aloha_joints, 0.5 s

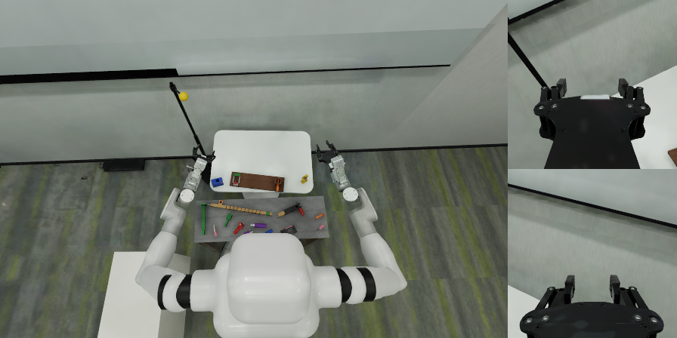R joints 1 43 -15 -91 28 -8 2, 561 -301 327, 96 27 -5, 28 -94 22, 40. L joints -10 36 26 -80 -15 -6 2, 591 247 271, 95 -26 -16, -30 -89 -35, 71. Camera 37 14 1368, 38 0 -93, -4 -100 -2
[-0.179, 0.626, 0.453, -1.404, -0.256, -0.111, 0.031, 1.00, 0.025, 0.742, -0.267, -1.586, 0.486, -0.141, 0.039, 0.56]

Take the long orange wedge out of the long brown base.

[-0.179, 0.626, 0.453, -1.404, -0.256, -0.111, 0.031, 1.00, -0.277, 0.815, -0.053, -1.770, 0.880, -0.124, 0.155, 0.36]
